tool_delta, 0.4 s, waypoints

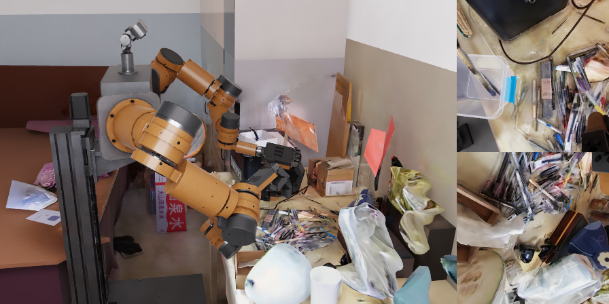R 201 751 1592, 63 77 14, -78 61 16, 24, tips -97 -80 142, -87 -102 145, -62 -118 142, -37 -90 42, -19 -109 33. L 240 814 1800, -5 100 -6, 91 7 41, 57, tips -97 73 150, -108 132 155, -83 149 152, -37 90 42, -18 109 35. Camera 984, 0 34 94, 100 0 0

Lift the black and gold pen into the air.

R423534510488463476499t500500500i500499500m500500500r500500500l500500501 L544535605487519495499t500500500i500500500m500500500r500500500l500500500
